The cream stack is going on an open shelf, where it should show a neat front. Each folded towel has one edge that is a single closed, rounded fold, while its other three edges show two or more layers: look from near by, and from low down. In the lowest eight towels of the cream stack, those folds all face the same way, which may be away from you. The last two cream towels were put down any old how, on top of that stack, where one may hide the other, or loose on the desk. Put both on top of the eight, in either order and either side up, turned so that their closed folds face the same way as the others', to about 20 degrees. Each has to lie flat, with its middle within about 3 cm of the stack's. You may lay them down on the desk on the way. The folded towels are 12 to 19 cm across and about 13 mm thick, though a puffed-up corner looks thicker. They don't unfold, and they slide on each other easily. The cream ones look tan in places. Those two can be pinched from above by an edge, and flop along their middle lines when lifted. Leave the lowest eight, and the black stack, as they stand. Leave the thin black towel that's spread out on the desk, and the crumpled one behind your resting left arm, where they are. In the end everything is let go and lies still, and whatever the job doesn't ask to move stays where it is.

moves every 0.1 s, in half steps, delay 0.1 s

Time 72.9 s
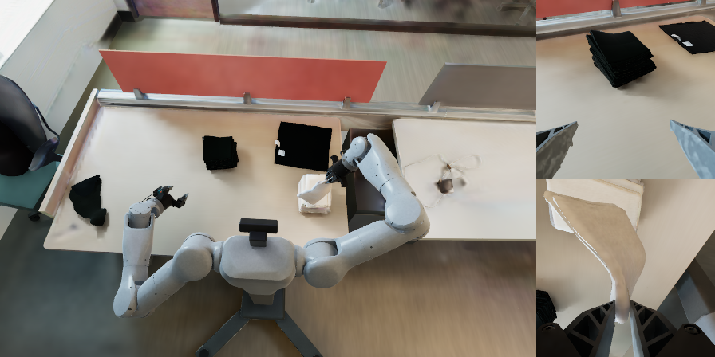C562 R559773390457590491522500402009e598695321 L396805395534558574591500458082e387763271

hold
hold
hold
hold
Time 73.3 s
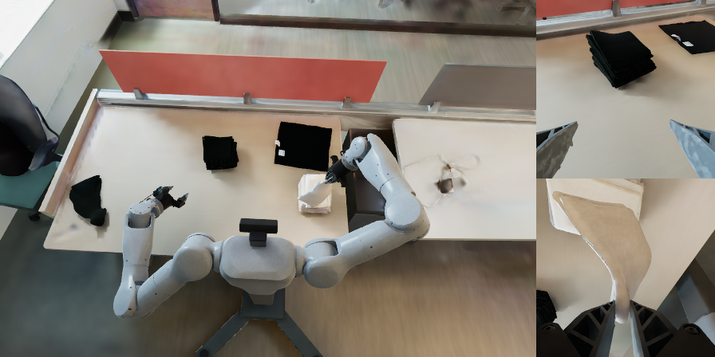C562 R559773390457590491522500402009e598695321 L396805395534558574591500458082e387763271

hold
hold
hold
hold
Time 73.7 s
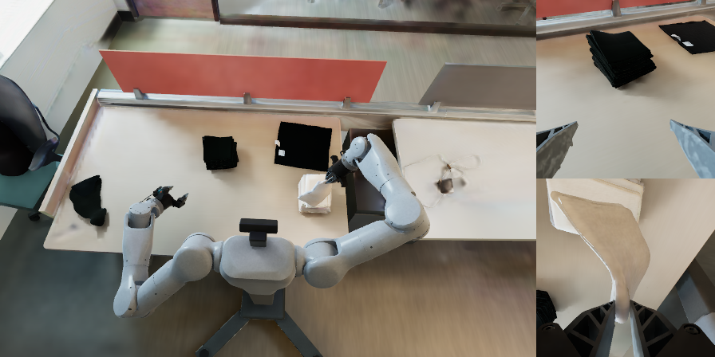C562 R559773390457590491522500402009e598695321 L396805395534558574591500458082e387763271

hold
hold
hold
hold
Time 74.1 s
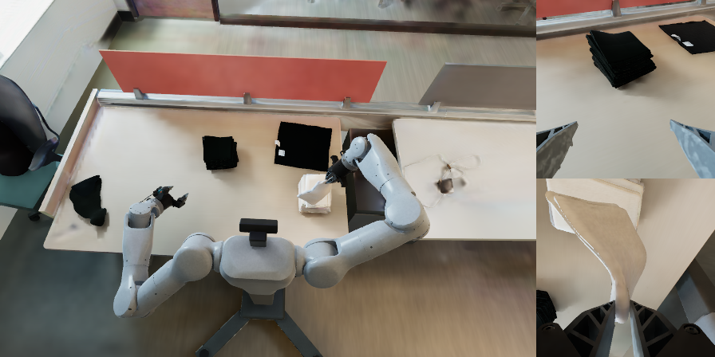C562 R559773390457590491522500402009e598695321 L396805395534558574591500458082e387763271

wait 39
R508508495
R515516489500500498492
R519520484
R517518485500500498492
R519518484e499492490
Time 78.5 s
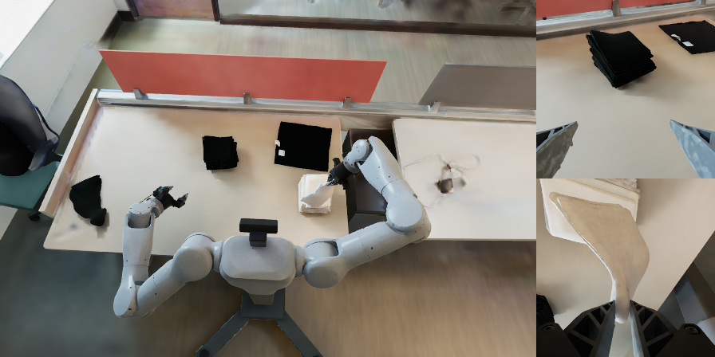C562 R562776388459591491521500402009e599695319 L396805395534558574591500458082e387763271

R515516485e495488492
R506514500500500496492
R497516516500498496492
R494520521500498496492
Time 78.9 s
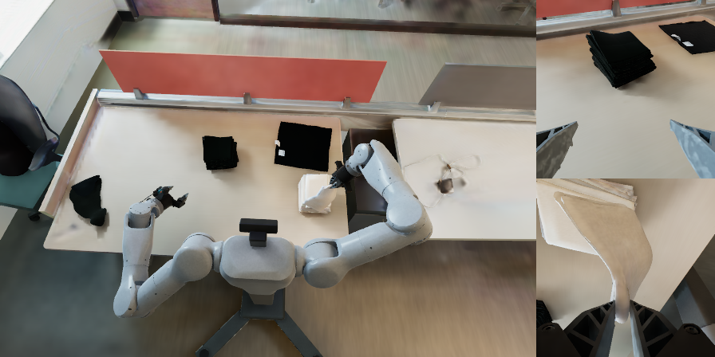C562 R564779388460591491521500402009e598694319 L396805395534558574591500458082e387763271

R494522521500498496492
R493520519
R495514512
R493512513500500496492e484492521
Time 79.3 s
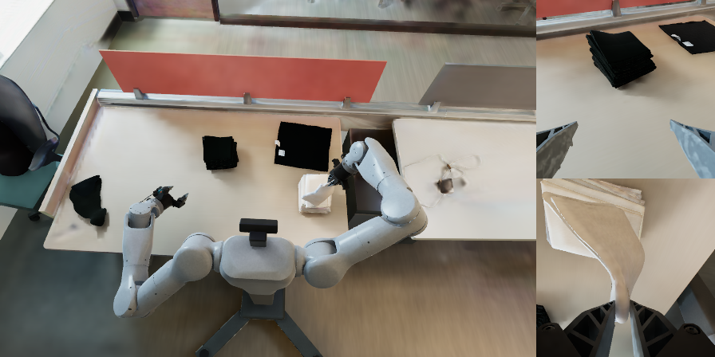C562 R563783392462592491522500403009e595694325 L396805395534558574591500458082e387763271

R490512521e480492528
R490514521500498496492
R490516523
R488516523500498496492
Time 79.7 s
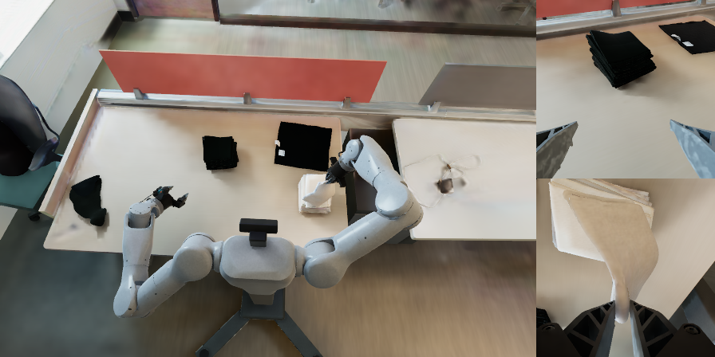C562 R561785396463593492522500403009e592693329 L396805395534558574591500458082e387763271

R491514519
R489514519
R490514523500500496492
R488514523
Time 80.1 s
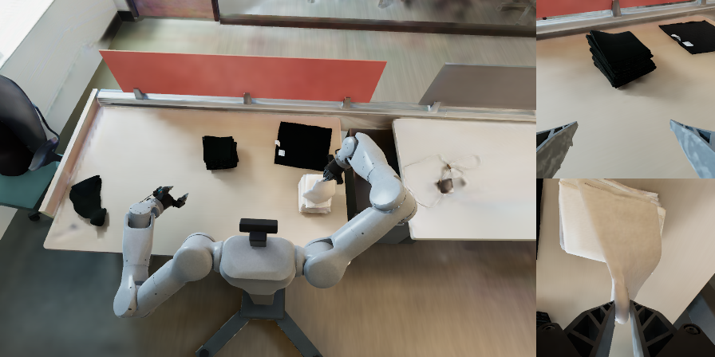C562 R560787400465593492523500403009e589694334 L396805395534558574591500458082e387763271

R488514523
R492514521500500498492
R491512517
R493510513500500498492
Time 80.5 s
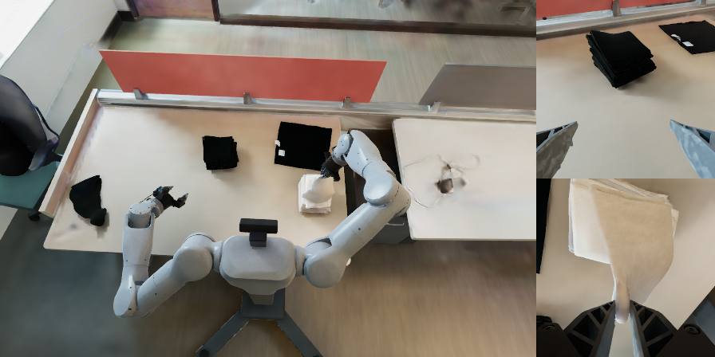C562 R558790405467594492523500403009e586695339 L396805395534558574591500458082e387763271

R493510513
R493510513500500498492
R493508513
R493508511500500498492
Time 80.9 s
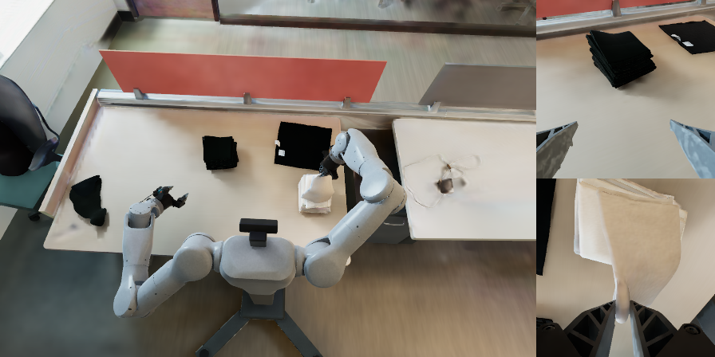C562 R557791408468595492523500403009e584696342 L396805395534558574591500458082e387763271

R495508508
R494508506
R495506508500500498492
R495506508
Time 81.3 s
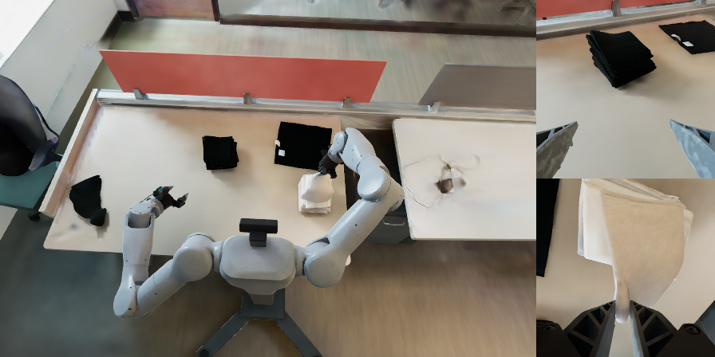C562 R556792410469595493523500403009e583697344 L396805395534558574591500458082e387763271

R494506506
R496506506
R494506506
R494506506
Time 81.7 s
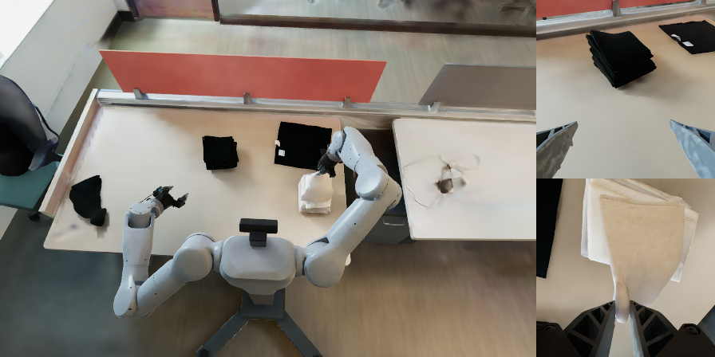C562 R555793411470595493523500403009e582697345 L396805395534558574591500458082e387763271

R494506506500498498492
R494506506
R494506506
R496506506
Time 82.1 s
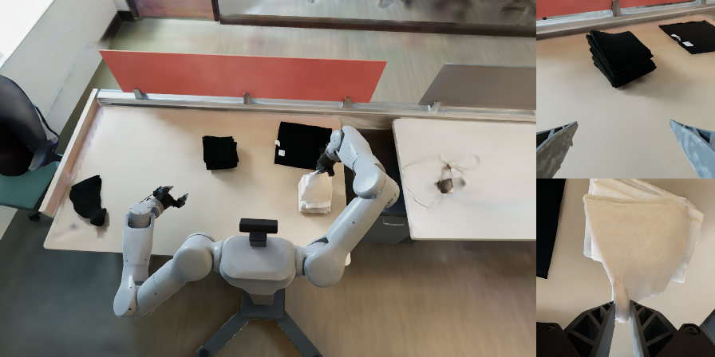C562 R555794413471595493523500403009e580698346 L396805395534558574591500458082e387763271

R496504502
hold
hold
hold
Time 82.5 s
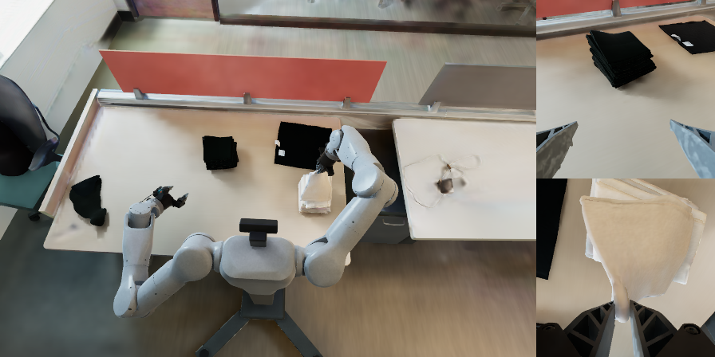C562 R554794413471595493523500403009e580698347 L396805395534558574591500458082e387763271

hold
hold
hold
hold
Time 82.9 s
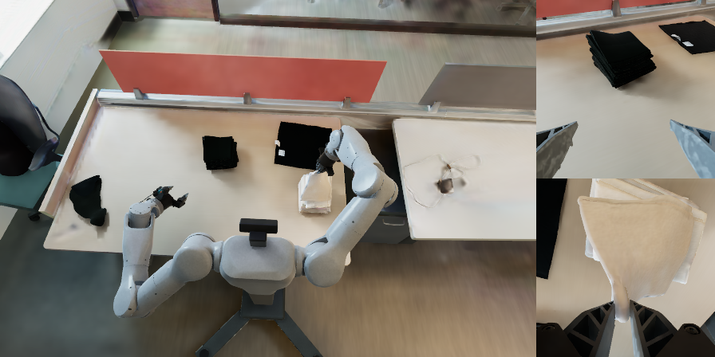C562 R554794413471595493523500403009e580698347 L396805395534558574591500458082e387763271

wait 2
R501510508
R499518516
R499524518
R497524518500502498492
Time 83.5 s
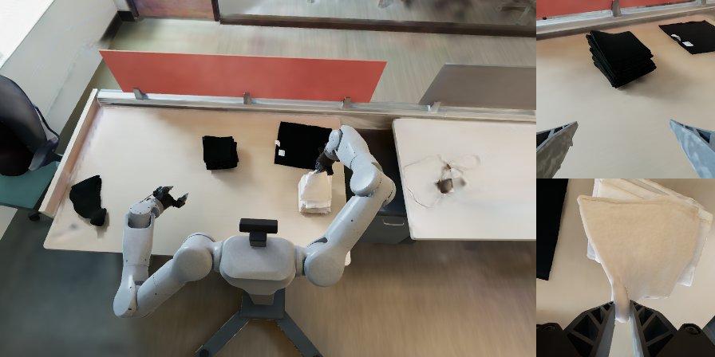C562 R554796415471595493523500403009e579700349 L396805395534558574591500458082e387763271

R498524520
R498524520
R499514512
R499516512
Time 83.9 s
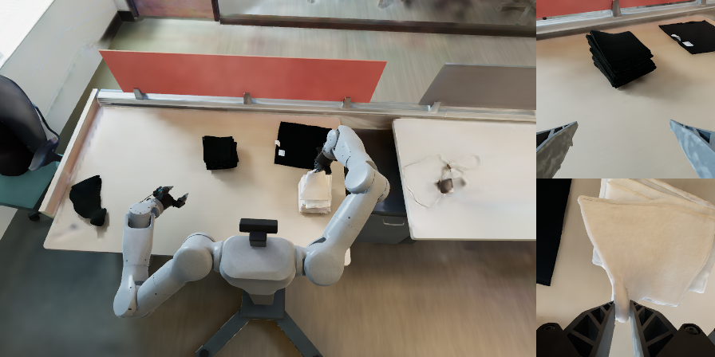C562 R553801418471596493523499403009e576704353 L396805395534558574591500458082e387763271

R499520518
R499526516
R499524516
R499522516
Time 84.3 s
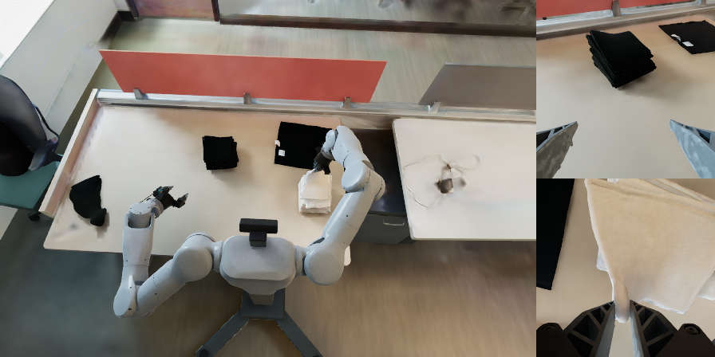C562 R553805421471596493523499403009e575708355 L396805395534558574591500458082e387763271

R499520514
R499518510
R501516508500500498492
R502516506
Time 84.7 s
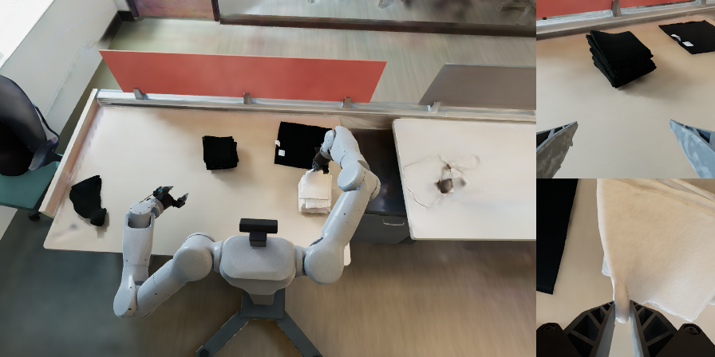C562 R553809424472596493522499403009e573712358 L396805395534558574591500458082e387763271

R500516504
R500514504502498498492
R500512506
R502512504
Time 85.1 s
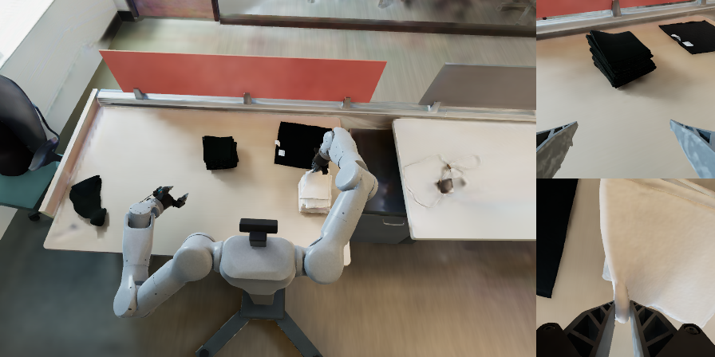C562 R552812425472596493523499403009e572714359 L396805395534558574591500458082e387763271

R504512504
R504510504
R504508504
R502508504
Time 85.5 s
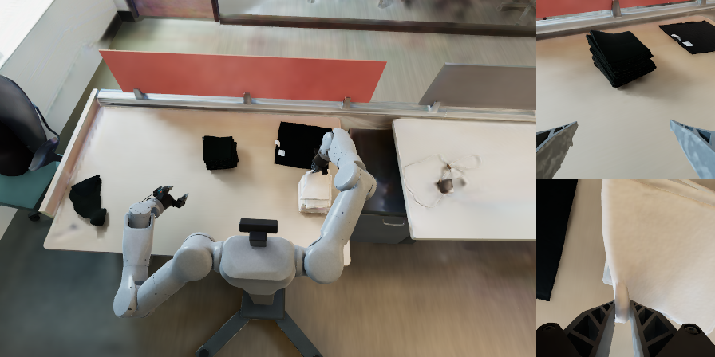C562 R553814425473596493523499403009e571715360 L396805395534558574591500458082e387763271

R502510506
R502510506
R502510504
R500508504
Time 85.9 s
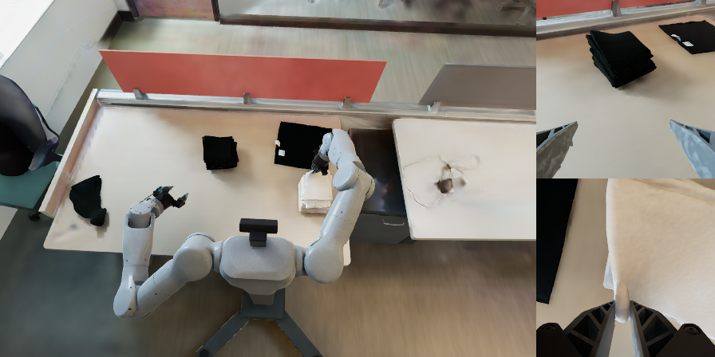C562 R553816425473596493523499403009e570717360 L396805395534558574591500458082e387763271

R500508504
R500508504500498498492
R500506504
R500504502
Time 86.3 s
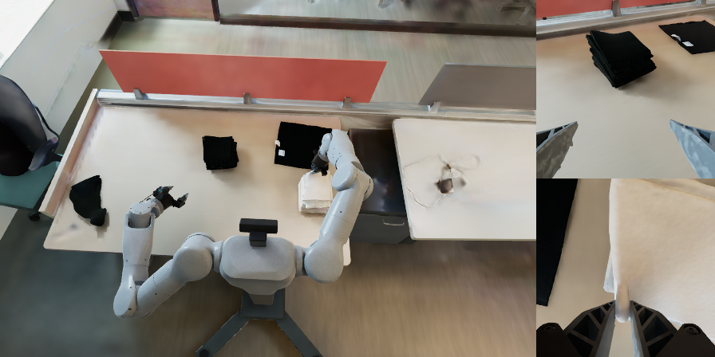C562 R553817426473596493524499403009e570718361 L396805395534558574591500458082e387763271

hold
hold
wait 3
R500504494
R497510488
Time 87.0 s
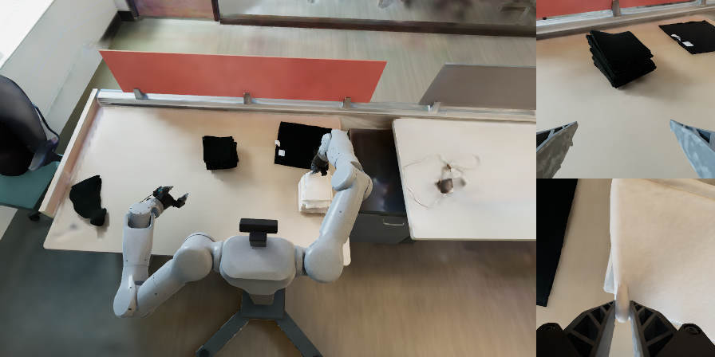C562 R552818426474596492524499403009e569718361 L396805395534558574591500458082e387763271

R499506488500500500518
R504500496500502500518
R504498500500502500513
R504498500
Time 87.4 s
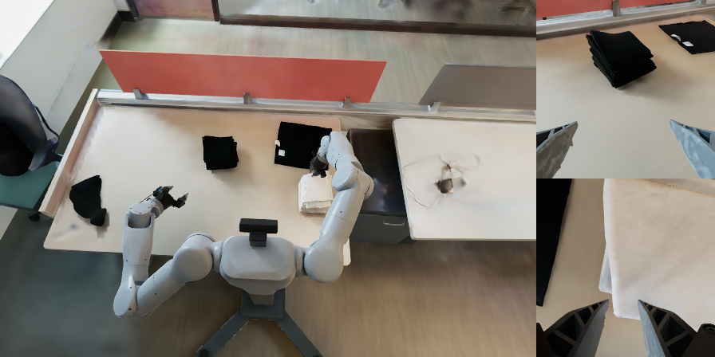C562 R552819424473596493524499403025e570718361 L396805395534558574591500458082e387763271

hold
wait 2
R504488500500500500509
R508478499500500500509
R510470501500500500505
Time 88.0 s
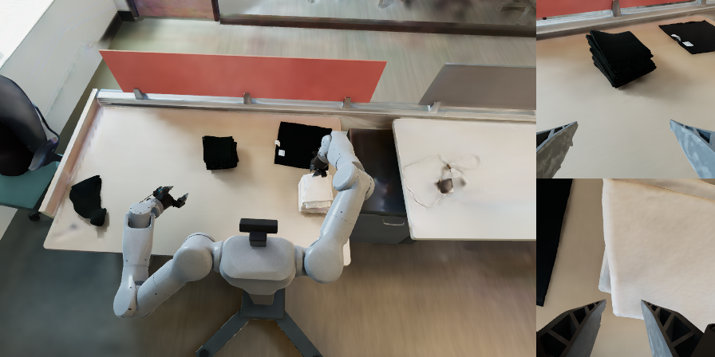C562 R553817424473596493524499403031e570717360 L396805395534558574591500458082e387763271

R510470501
R508472501
R508472501
R508470501
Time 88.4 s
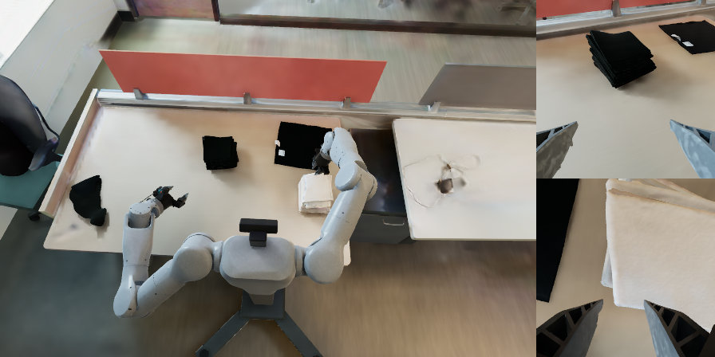C562 R554812425474596492524499403034e571714359 L396805395534558574591500458082e387763271

R506480502
R509484493502500500509
R515484485500500500509
R521480484500500500505
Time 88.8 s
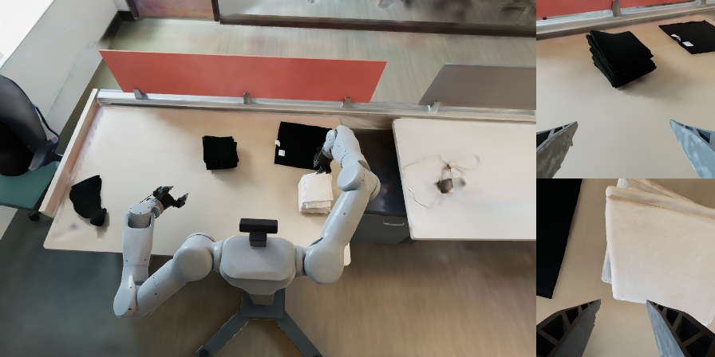C562 R556808424473596493524499403040e573711357 L396805395534558574591500458082e387763271

R521482484
R519482484
R519482484
R519480484
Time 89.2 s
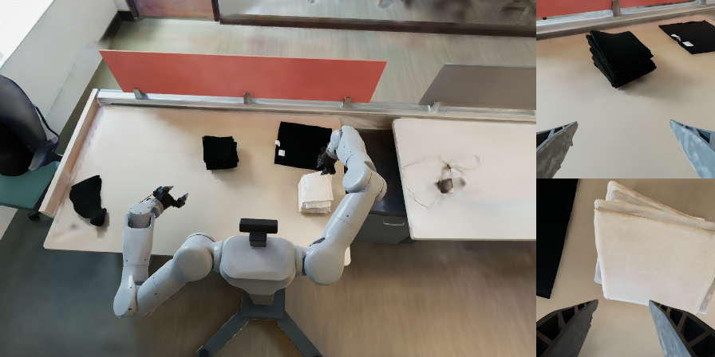C562 R560805421473596493524499403043e576708355 L396805395534558574591500458082e387763271

R513488489
R513490489500500500509
R517490483500500500509
R521488480500500500505
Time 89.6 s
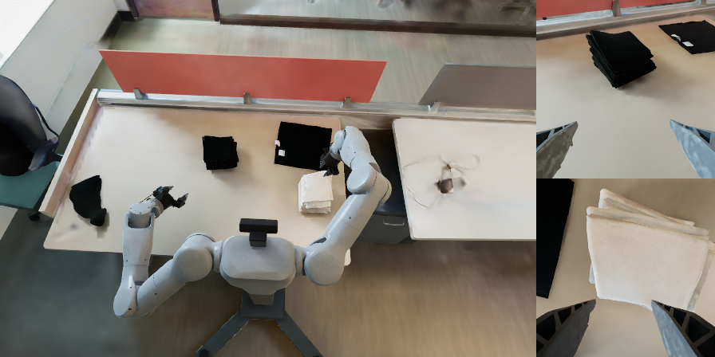C562 R563802418473596493524499403049e579705352 L396805395534558574591500458082e387763271

R519488480
R519490480
R521488480
R521488480
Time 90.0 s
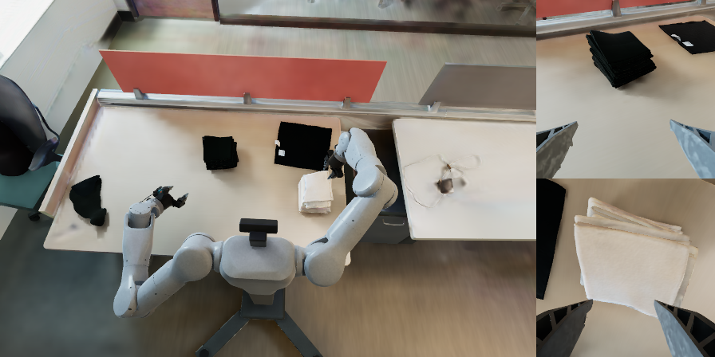C562 R567799414474596492524499403052e582703348 L396805395534558574591500458082e387763271

R513492487
R513492485502498500509
R517490483502498500509
R519488480500500500505
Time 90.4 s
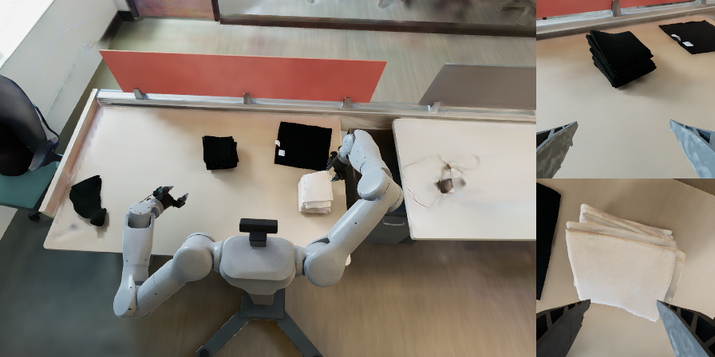C562 R570798410474596493524499403058e585701344 L396805395534558574591500458082e387763271

R519488480
R520488478
R521488480
R519490482
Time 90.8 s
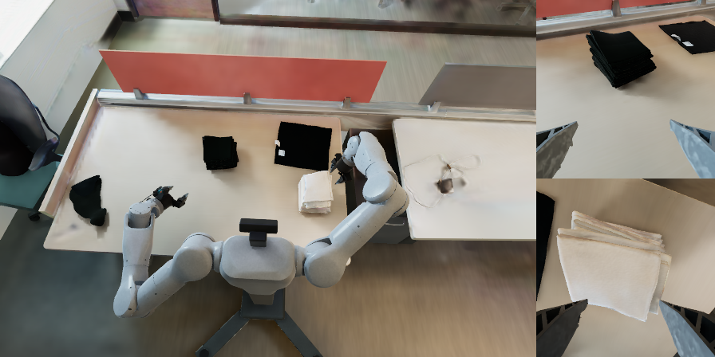C562 R573796407474596493524499403061e587699341 L396805395534558574591500458082e387763271

R513492485
R511494485500500500509
R513492485500500500509
R513492487500500500505
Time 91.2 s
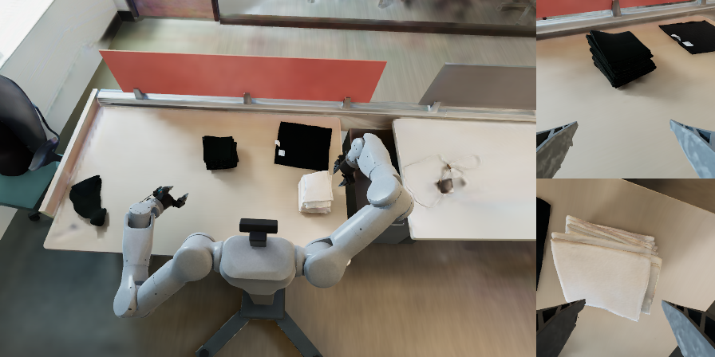C562 R577794403474596493524499403067e590698337 L396805395534558574591500458082e387763271

R511494489
R509494489
R509494489
R509496491
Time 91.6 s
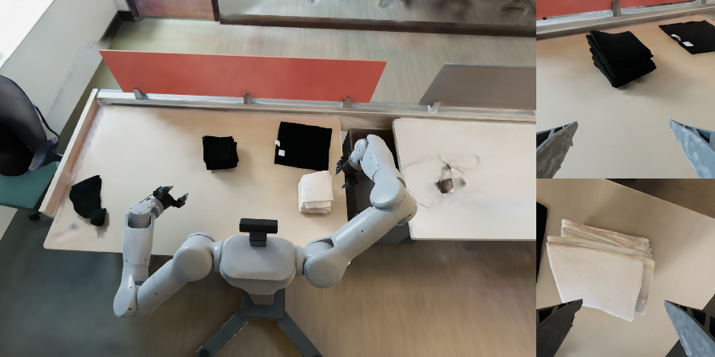C562 R579793401474596493524499403069e591697334 L396805395534558574591500458082e387763271

R507496491
R507496491
R508496493
R508498493
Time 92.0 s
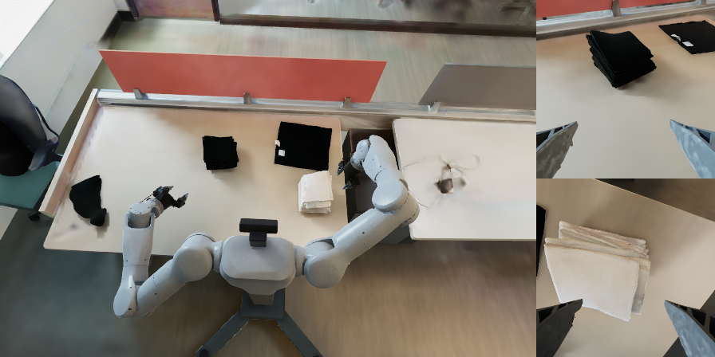C562 R580792400474596493524499403069e592697333 L396805395534558574591500458082e387763271

R505498492
R505496492
R506496494e498492496
R508496493e498492496
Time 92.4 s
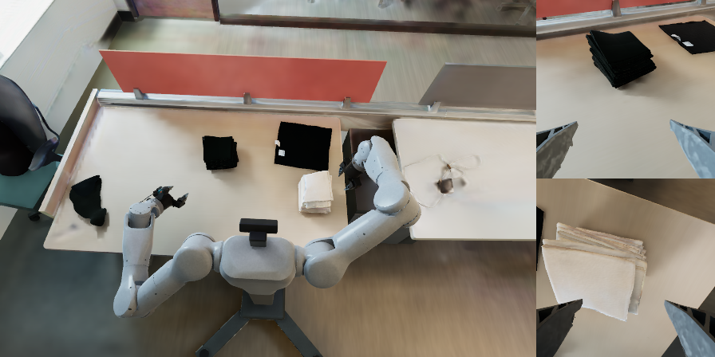C562 R581791398473596493524499403069e593696331 L396805395534558574591500458082e387763271

R506496494
R504496496
R506498494
R506498494
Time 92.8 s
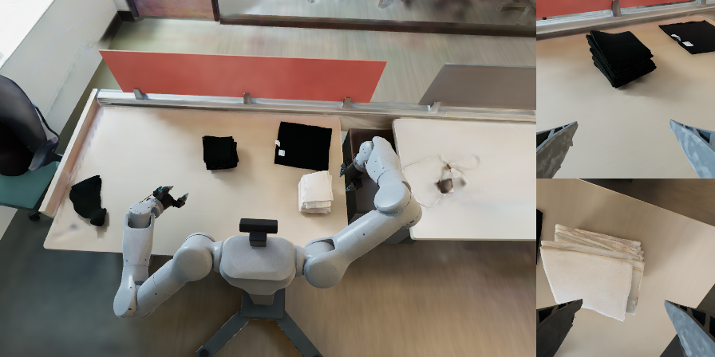C562 R582791397474596493524499403069e593695330 L396805395534558574591500458082e387763271

R502498496
hold
hold
hold
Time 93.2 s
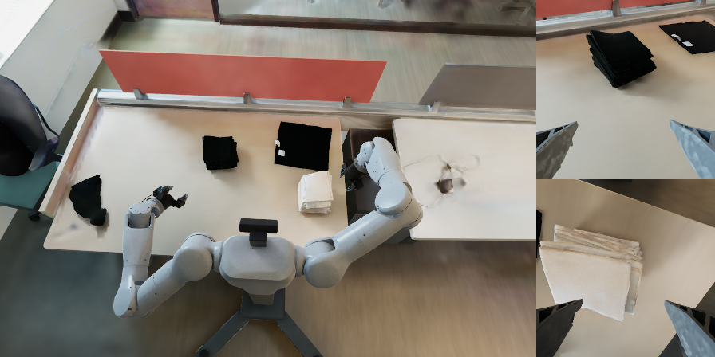C562 R583790397473596493524499403069e593695330 L396805395534558574591500458082e387763271

hold
hold
hold
hold
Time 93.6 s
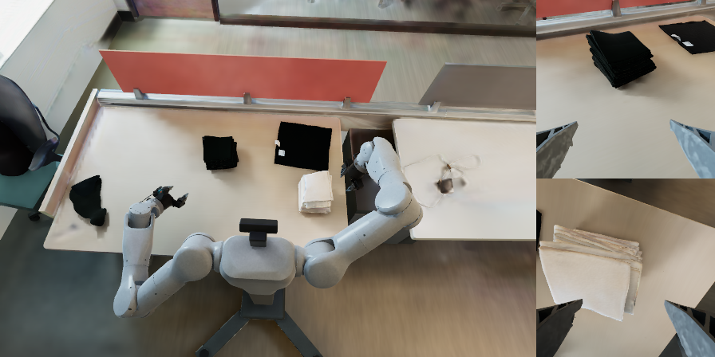C562 R583790396474596493524499403069e593695330 L396805395534558574591500458082e387763271

hold
hold
hold
hold
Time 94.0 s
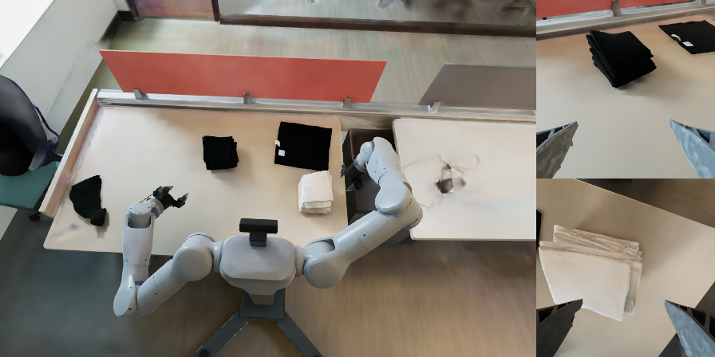C562 R583790396474596493524499403069e593695330 L396805395534558574591500458082e387763271

hold
hold
hold
hold
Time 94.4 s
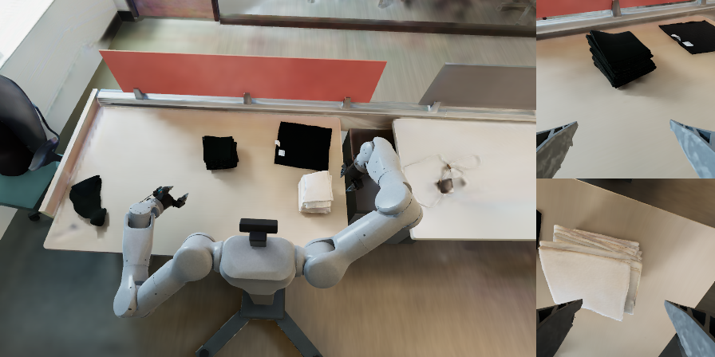C562 R583790396474596493524499403069e593695330 L396805395534558574591500458082e387763271

done
